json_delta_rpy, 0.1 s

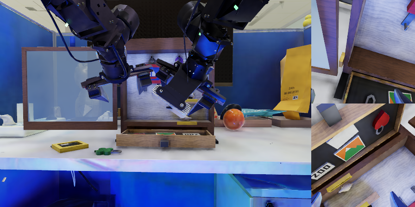R 442 -70 108, 67 28 -69, 21 82 54, 70. L 496 69 130, 83 -3 -56, 14 -96 25, 81. Camera -39 -17 124, 100 0 -3, 0 -100 0

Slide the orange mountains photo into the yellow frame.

{"right": {"position": {"x": 6.2, "y": 7.4, "z": -4.3}, "rotation": {"roll": -8.4, "pitch": -0.3, "yaw": 3.9}, "grip": 0.78}, "left": {"position": {"x": -14.4, "y": 17.1, "z": -9.0}, "rotation": {"roll": -0.3, "pitch": 7.0, "yaw": 4.6}, "grip": 0.89}}
